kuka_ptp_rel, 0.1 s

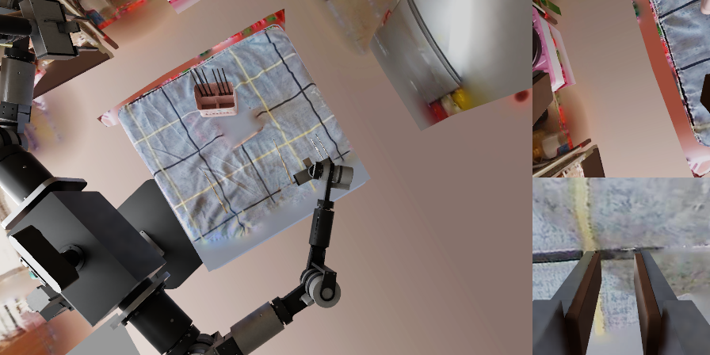R joints -8 78 6 -48 78 85 -37, 654 -299 42, 7 -2 -100, 95 -31 7, 16. L joints -11 56 107 114 75 149 -44, 431 459 416, 49 -6 -87, -52 -82 -24, 74. Camera 483 -229 1387, 2 3 -100, 71 -70 0

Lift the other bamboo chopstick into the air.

R: PTP_REL {A1 -0.19, A2 0.39, A3 -0.18, A4 -2.34, A5 0.45, A6 0.76, A7 3.56}
R: GRIP(15.8)
